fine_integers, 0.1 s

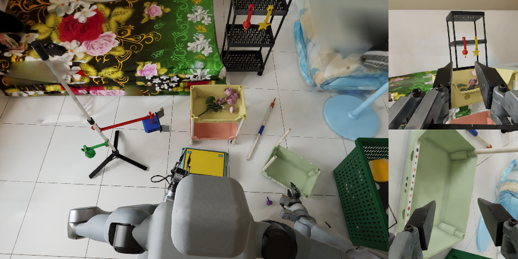R 309 -502 207, 80 -9 -59, 58 -10 81, 50. L 375 72 456, 91 -27 33, -25 -96 -8, 25. Camera -48 40 1535, 45 1 -89, 6 -100 2
30904,-50196,20746,17612,15224,7970,4958,37498,7190,45565,17033,-3222,24241,2523

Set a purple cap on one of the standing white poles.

29789,-48348,19203,16129,16730,7326,5012,37498,7190,45564,17028,-3218,24238,2570
